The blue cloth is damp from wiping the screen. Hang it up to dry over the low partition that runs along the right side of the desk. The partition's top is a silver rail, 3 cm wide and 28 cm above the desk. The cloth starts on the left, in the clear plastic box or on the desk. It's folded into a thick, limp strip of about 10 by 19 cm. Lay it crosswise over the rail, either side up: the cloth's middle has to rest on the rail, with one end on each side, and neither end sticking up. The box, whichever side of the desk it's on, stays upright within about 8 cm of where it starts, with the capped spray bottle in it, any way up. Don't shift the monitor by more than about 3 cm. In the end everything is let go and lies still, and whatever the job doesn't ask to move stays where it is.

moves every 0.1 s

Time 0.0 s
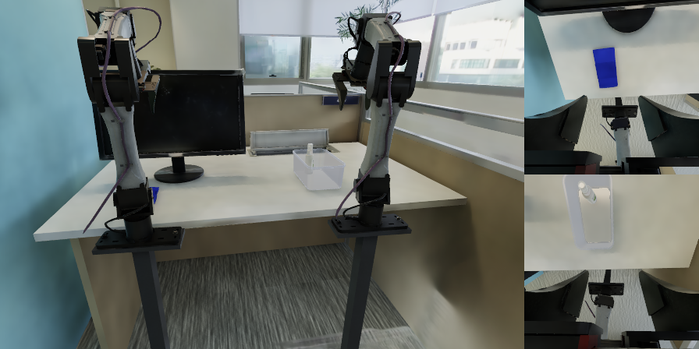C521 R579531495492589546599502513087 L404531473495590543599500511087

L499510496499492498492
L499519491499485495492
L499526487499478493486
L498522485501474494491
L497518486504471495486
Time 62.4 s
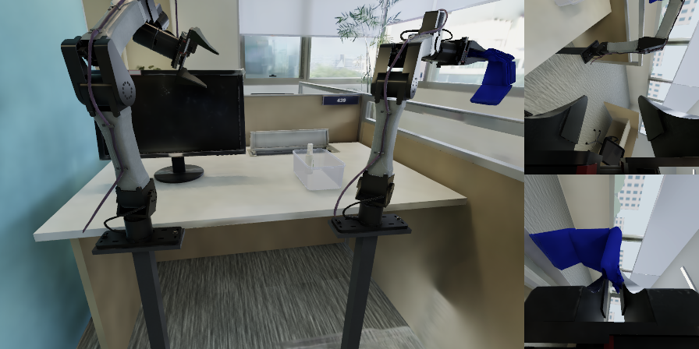C521 R678490487598512515512401503017 L468500448589543516545412485087

R535502514501495498490 L499501494497500500500
R524516515500495498490 L500501494497500500500
R516528513500495498490 L500500494497500500500
R514531511500496498490 L499500494
R507538506500497498490 L499500495
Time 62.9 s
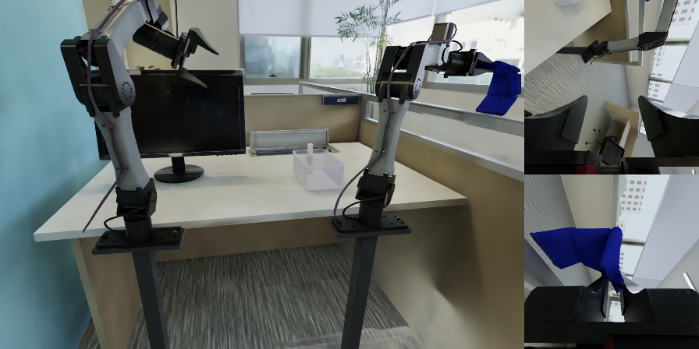C521 R685499490597514518514401505016 L468500448589543515545412485087

R498533502502498496490 L500500496
R493528501503498496490 L500500496497500500500
R485518497504498494490 L500500496
R479509494506499492490 L500500496
R471509494507499492490 L500500496
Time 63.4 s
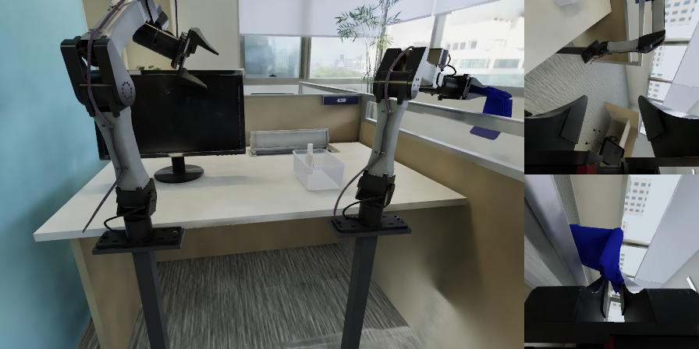C521 R683519490597518519516402508016 L468500448589543515545412485087

R467510496506499492490 L500500496
R468509494506500490490 L500500496
R469508491506502488490 L500500496
R471505489507502486490 L500500496
R473502490507503486490 L500500496
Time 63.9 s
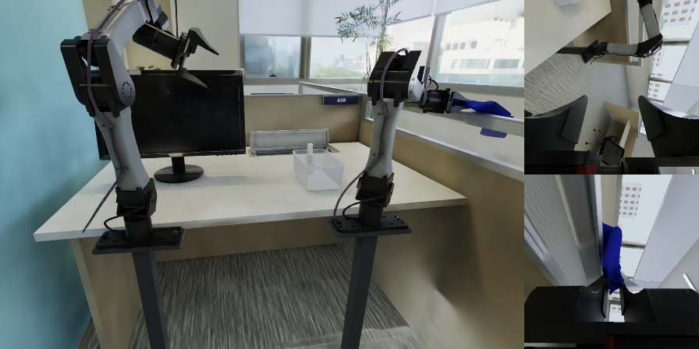C521 R672528490597510522509401506016 L468500448589543515545412485087

R479498491506503488490 L499500496
R483497492505503490490 L499500496
R485498491504502491490 L500500496
R485502491503502492490 L500501496497500501500
R487501491503502493490 L500501496497500501500
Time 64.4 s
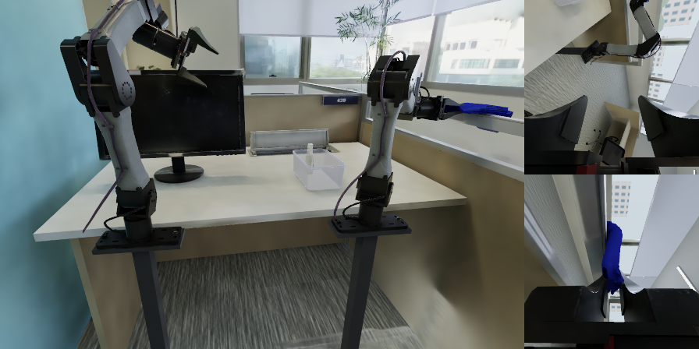C521 R667531489598501522501400503016 L468500448589543516545412484087

R490500493503502493490 L499501496497500501500
R493500493503502493490 L499503497496500501500
R494504494502501493490 L499503497495500501500
R494509496501501493490 L500504496495500501500
R495513497501501493490 L500504496495500501500
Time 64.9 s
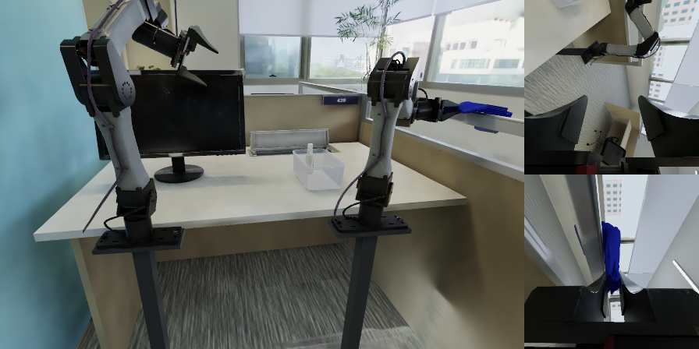C521 R666530487598493521493400498016 L468499448589542516545412484087

R496513499500501495490 L499504497495500501500
R497511499499501497490 L499504497495500501500
R496508499 L499504497495500501500
R496508499 L499503496495500501500
R497510499 L499503496495500501500
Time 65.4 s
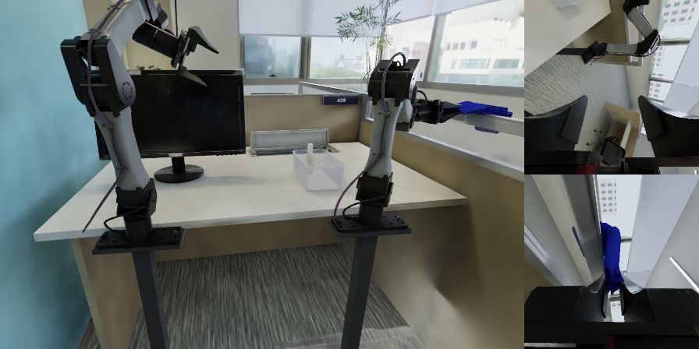C521 R666530487597489520489401497016 L468500448589542516545412484087

R497512499 L499503495496500501500
R497511500 L499503495496500501500
R498508500 L499503495496500500500
R499503500 L499502495496500500500
L499503494496500500500
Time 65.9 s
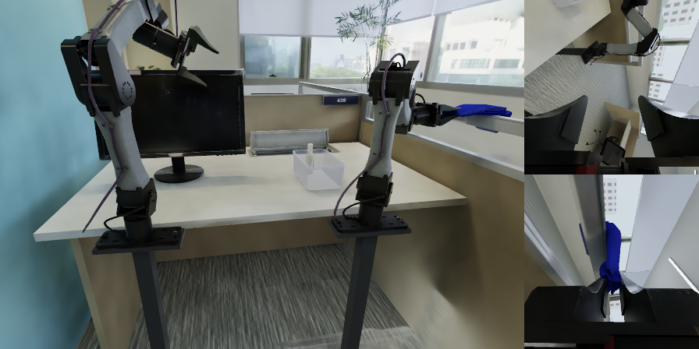C521 R665533487597489520489401499016 L468500448589543516545412484087

L500503494496500500500
L500503494496500500500
L500502494496500500500
L500501494497500500500
L500500494
L500500494
L499500494
L499500494
L499500494
